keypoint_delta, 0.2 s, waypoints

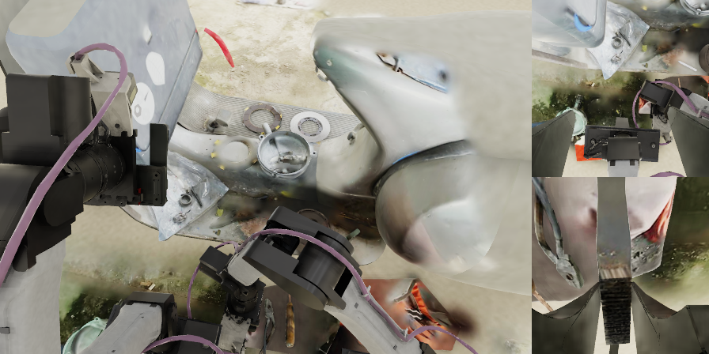R -47 968 258, -6 98 -21, -98 -2 20, 28. L -189 462 299, 6 70 71, 100 0 -8, 87. Camera 811, 0 84 55, 100 0 0

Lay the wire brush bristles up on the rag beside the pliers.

R503527493478496492532499480 L500500500500500500500500500
